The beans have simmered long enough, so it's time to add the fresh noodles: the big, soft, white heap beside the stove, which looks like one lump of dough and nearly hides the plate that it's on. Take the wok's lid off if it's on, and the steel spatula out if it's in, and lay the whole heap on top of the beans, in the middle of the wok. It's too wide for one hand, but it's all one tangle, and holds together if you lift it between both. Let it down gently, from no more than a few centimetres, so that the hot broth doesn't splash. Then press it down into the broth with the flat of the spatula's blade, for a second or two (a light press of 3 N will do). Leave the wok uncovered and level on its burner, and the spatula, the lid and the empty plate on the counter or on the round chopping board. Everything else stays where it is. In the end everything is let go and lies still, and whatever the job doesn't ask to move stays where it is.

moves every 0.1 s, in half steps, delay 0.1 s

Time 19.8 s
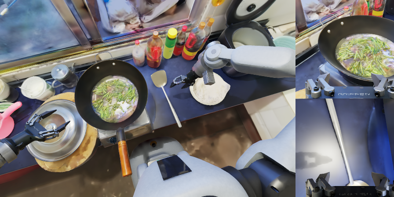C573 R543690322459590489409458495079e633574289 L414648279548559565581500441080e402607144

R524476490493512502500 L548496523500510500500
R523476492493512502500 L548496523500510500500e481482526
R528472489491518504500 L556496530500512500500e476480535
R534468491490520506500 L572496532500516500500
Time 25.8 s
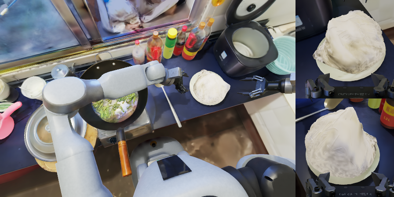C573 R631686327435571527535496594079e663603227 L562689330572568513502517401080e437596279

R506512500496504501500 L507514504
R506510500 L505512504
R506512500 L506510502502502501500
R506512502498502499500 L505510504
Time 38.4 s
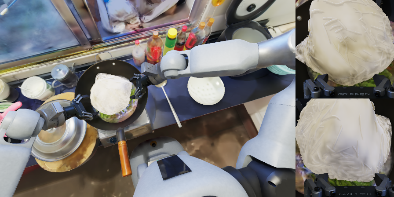C573 R473669314435576496494500600083e603575307 L438670296546576545553517417084e386603175

R478478488500496506500 L522494494e499492504
R478478488500496508500 L522494494e498492506
R478478488500496508500 L522494494
R478478488500496508500 L522494494
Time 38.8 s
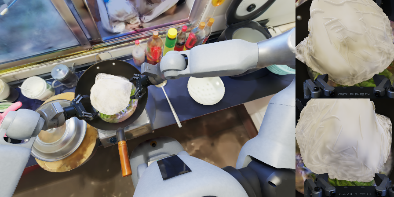C573 R473669313435576496494499600083e603574307 L438671296546576545553517417084e386603175

R478476488500496506500 L522494494
R478476488500498506500 L522494494
R478478488500498506500 L522492494
R478478488500496506500 L522492494
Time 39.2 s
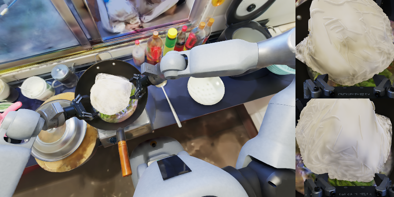C573 R473669313435576496494499600083e603574307 L438671296546576545553517417084e386603175

R478478488500496506500 L522494494
R478478488500496506500 L522494494
R488478492500496508490 L515490492
R495478496500496508490 L508490488
R509482505500498506490 L496486482
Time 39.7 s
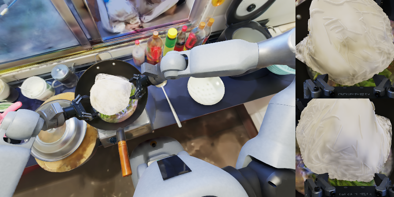C573 R473668313434575496493499600081e604574307 L437671295546576545553517417084e386604174

R522488512501498504460 L486484484
R535460522501500502460 L467458483
R548434528500502500465 L451436481
R556408532502502501483 L441414480501498498514
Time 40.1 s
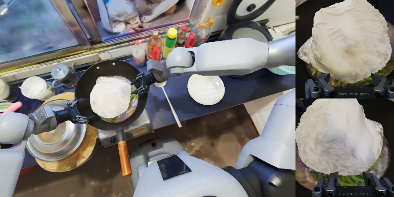C573 R478663315432574494492500600042e610572304 L433666290549576543551516415080e388609170

R558400530502504501493 L440404475501498496500
R562424531504512501500 L447422473502494486496
R564454530501520502500 L455448469502492478489
R568474523500522500500e560484446 L458462466501494475490e514512471
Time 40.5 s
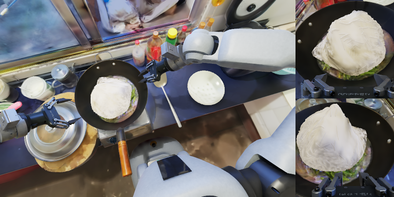C573 R490647321432573499497499600030e622566295 L423650284553573544553512416087e390614166

R542482512500512500500e528476464 L474474482502496486500e507492481
R542494512502516501500 L475486479500494485500
R559508518500526500500 L478488467501496475500
R560510514500524500500 L472490467501494473500
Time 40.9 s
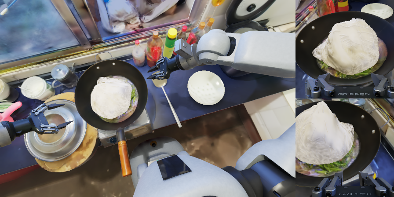C573 R500645325432573509511499599030e631565287 L418645279561565546556505418080e392616162

R557516511499526502500e543506458 L483496485499496487500e507488483
R560524514499532502500e541506455 L495498496e499474489
R548522507500524500500
R539530502500522500500
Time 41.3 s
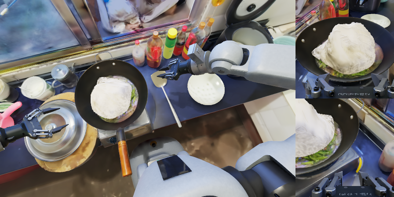C573 R512649329435573522531499595030e640568279 L415644276565560547558500419080e393615159

R544544508500530500500
R534540499498522501500e514508485
R522546494498520501500e503502497 Le500480494
R524556502500528500500 Le500476492
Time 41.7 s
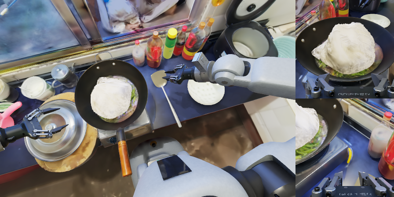C573 R519657332440572534548499588030e644572275 L415644276565559547558500419080e393615159

R521556491498522499500
R516560488498520499500
R514564495499526502500
R512572487496524499500
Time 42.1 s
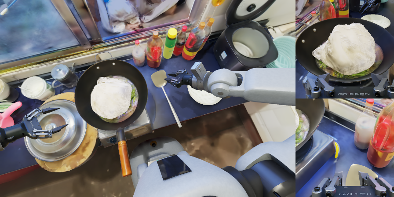C573 R524668333447572545564498577030e642574279 L415644276565559547558500419080e393612158

R509572484496522499500 Le500478494
R503572488498522499500 Le500478494
R504578485498522499500
R501550488498512499500
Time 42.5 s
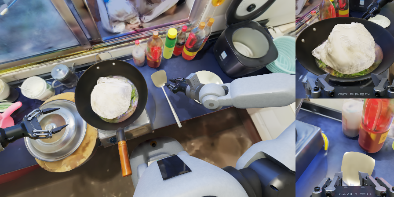C573 R526682333456572554577499564030e636579288 L415644276565560547558500419080e393610158

R503552490498514499500
R504558501502522501500
R503574490498520499500e454560546
R500552492498514499500e474546528 Le499480496
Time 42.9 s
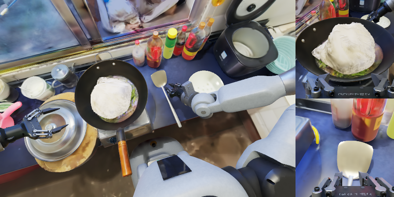C573 R527693332464572559584499553030e628586297 L415644276565560547558500419080e393610158

R501540498499512502500 Le499480496
R500536500499512502500
R502536499500510500500
R500528500500508500500
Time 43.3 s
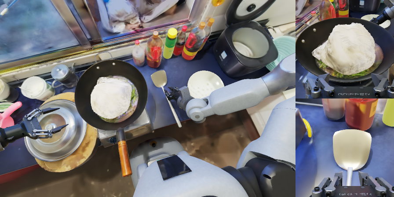C573 R528702331469572562589500545030e622594302 L415644276565559547558500419080e393608157

R500522500500508500500e468510518
R499516502500506500500e466502518
R500514500501504498500 Le501484496
R501512502 Le501482496
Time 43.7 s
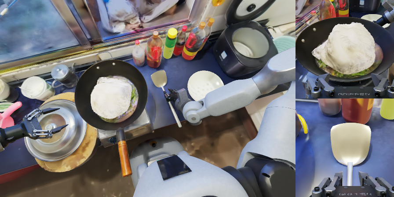C573 R528706330472572563591500541030e617597305 L415644276565559547558500419080e393607157

R500512500500504500500
R499510502
R499510502500504500500e476500510
R499508502e476494510
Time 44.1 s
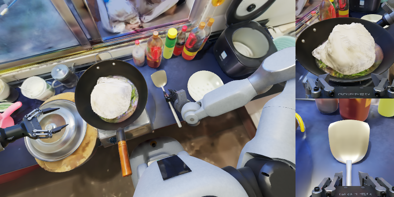C573 R528709330474573564593499538030e614598306 L415644276565559547558500419080e393606157

hold
R501498504
R501496504
R501496504
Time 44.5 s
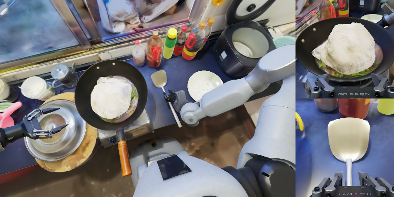C573 R528710330475573564593499537030e612598308 L415644276565560547558500419080e393605157

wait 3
R500506500
R499514498
R497518495
R496516493
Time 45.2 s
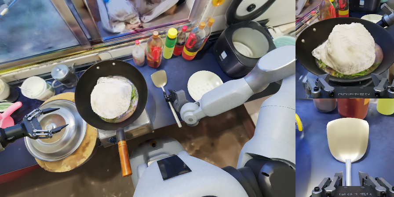C573 R528711331475573564593499537030e611599308 L415644276565559547558500419080e393605157

R497514495
R499514496
R499512498
R497512497
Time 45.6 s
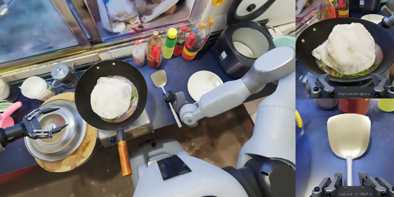C573 R528713330475573564593499537030e610601308 L415644276565559547558500419080e393605157

R497512497
R497510497
R498510499
R498510499
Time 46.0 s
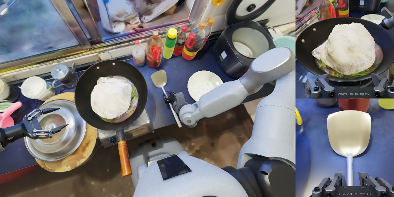C573 R528715330475573564593499537030e609602309 L415644276565559547558500419080e393605157

R498510499
R497510497
R497510497
R497506497
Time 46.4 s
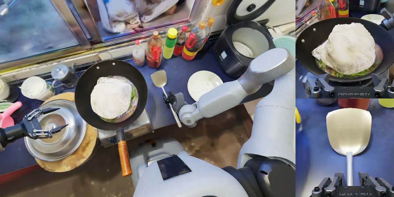C573 R528717330475573564593499537030e609603309 L415644276565559547558500419080e393605157

R498504499
R496504499
R497508497
R497510497
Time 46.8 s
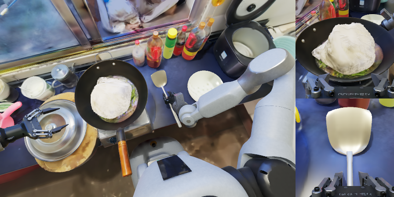C573 R528717330475572564593499537030e608603309 L415644276565559547558500419080e393605157

R499510496
R502508494
R502504494
R502504494
R502502494
R502502494
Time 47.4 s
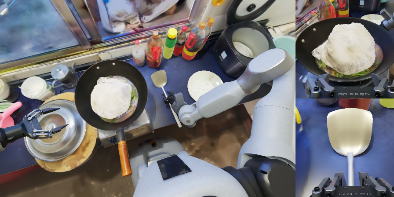C573 R528717330475572565593499537030e608604309 L415644276565559547558500419080e393605157

R502502494
R502502494
R502502494
R501502496
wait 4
R501502498500500500470
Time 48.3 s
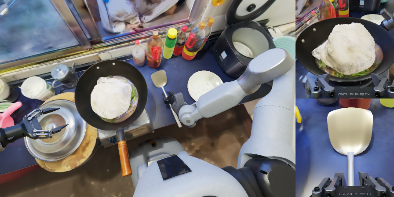C573 R528717330475572564593499537030e608604309 L415644276565559547558500419080e393605157

R501502498500500500470
R499500498500500500481
R499500498500500500489
R498500499500500500489
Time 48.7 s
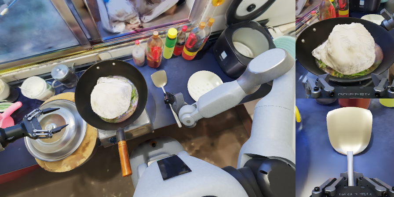C573 R528717330475572564593499537012e608603309 L415644276565559547558500419080e393605157

R498500499500500500489
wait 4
R500478500 L500500500500500500460
R500456500 L500500500500500500460
R500430508501496502490 L500500500500500500460
R499418512503492503490 L500500500500500500469
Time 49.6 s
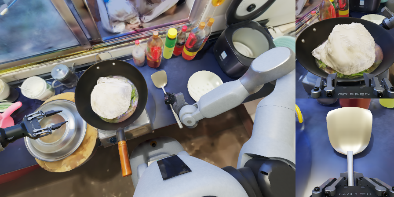C573 R528713328475574563592499538012e610600308 L415644276565559547558500419046e393605157

R501416513503492503490 L500500500500500500480
R500418508501488502490 L500500500500500500490
R501416511502484501490 Le501486496
R505414514504482501490 Le501484496
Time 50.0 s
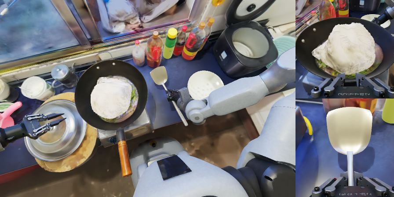C573 R528699329469574560589499546012e619588303 L415644276565559547558500419021e393605157

R502436515503488503490
R502436515503488503490
R503428511502482501490
R504412516504480501490
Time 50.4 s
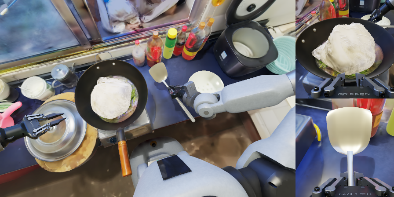C573 R529687329462574556582499557012e630579293 L415644276565559547558500419020e393604157

R502434515503486503490e554484440
R498434516503486503490e549492441
R497426512502478501490
R495410519506476502490
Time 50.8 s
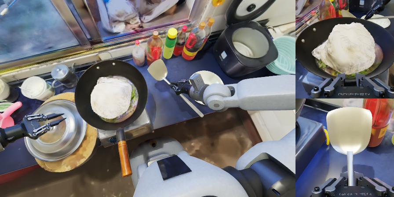C573 R529675328455575548573500568012e640574281 L415644276565560547558500419020e393603157

R492412523506476500490
R484414521504472499490
R486430521504478499490
R483432524504478499490
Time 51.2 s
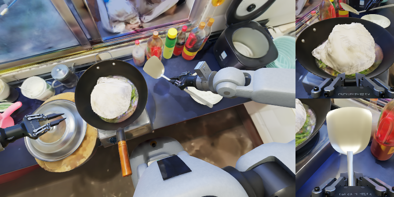C573 R526661328447576538558500581012e645570272 L415644276565559547558500419020e393603157

R473428515503468497490
R480444521505480497490e469440500
R477450523505480495490e455426506 L509492511
R469448508502468492490 L521484520
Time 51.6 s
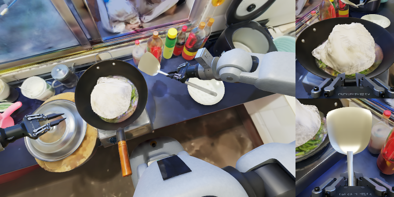C573 R521651329443577527543499591012e641562272 L415644276565559547559500419020e393603157

R458438518504464493490 L537474533
R452442518502464492490e423428523 L545468541
R448450515503464490490e408426525 L548466546
R448452517505464489490 L548466544
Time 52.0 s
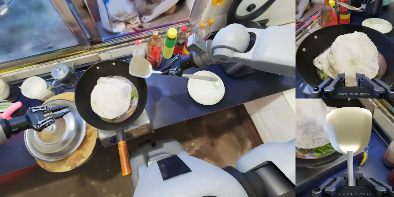C573 R512642327442581510517500599012e628549277 L422639283565559547559500419020e390602162

R441454513505466489490 L546466544
R435458511505466489490 L546466544
R429462508505464489490 L546468544
R428466507506464487490e390468524 L546470544
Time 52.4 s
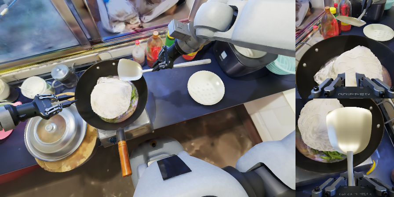C573 R501635326449586496491499600012e610540283 L432632293565559547559500419020e387601170

R454478510506480493490e427476509 L528484526
R454482510506482491490 L527496524499500504500
R443484503506474487490 L530504533494498507500
R443482503506478491490 L533502523496502507500
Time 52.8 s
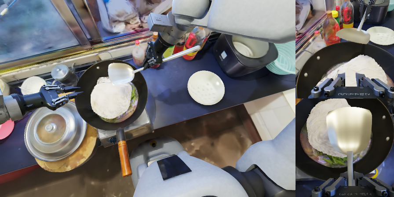C573 R491633325458590489472499596012e593536286 L438630300564561547559500419020e385599177

R443486505508482492490 L524512519496502507500
R437490504509478488490 L521524522493500511500
R437490497507478489490e432518523 L521524520493502511500
R443492503507482489490e446526525 L515526512494500509500
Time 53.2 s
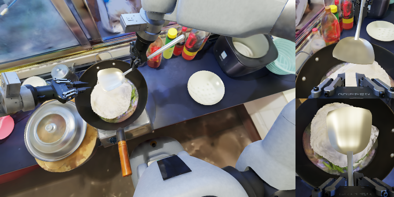C573 R479632324468594486457499590012e576536289 L443632305561566544558500419020e383597186

R447492504506484491490 L508528510494498509500
R447490498506484493490 L511528507494500509500
R460490504506486493490 L509522506494502507500
R473492507505492497490e479522515 L505516504
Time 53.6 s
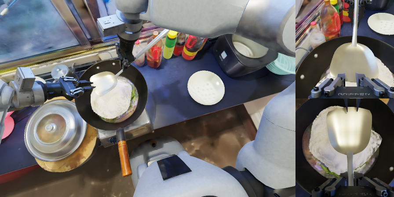C573 R470632322477596486447500585012e565540292 L446637307557571541558500419020e383596191

R480500505504496499490e498526522 L503516505497500503500
R487504503 L500518506496498505500
R489506503502498501490 L503518505496498505500
R492504506 L503514503496500505500
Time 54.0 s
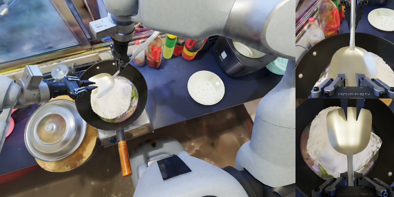C573 R467634322479597486444500583012e562544295 L446640308555574540558500419020e383595194

R492502506502496501490e499516512 L504510501
R492502506e502518515 L503510503497500503500
R493504504 L501512502
R495504505502500499490 L503510503497500503500
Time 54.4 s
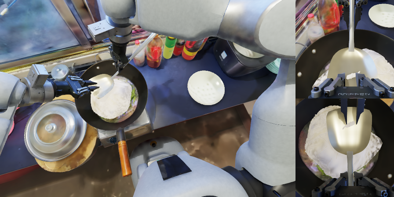C573 R466636322480597486443500582012e561546296 L447642309553576538558500419020e383593195

R496500505 L501506502
R496496505e503506505
R500496506e507506506 L496500501
R498494506
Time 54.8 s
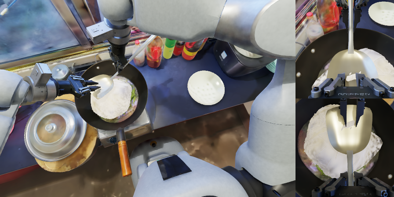C573 R465637322481597487442500582012e560547297 L448643309552577537558500418020e383591197

R500492506
R500494506
R498494506
R499494504
R499496502
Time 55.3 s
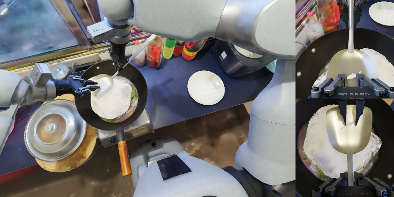C573 R465637323481597487443500582012e560548297 L448643309552577537558500419020e383591197

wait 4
L500504500
L500506500
L500508500
L500510500
L501510498
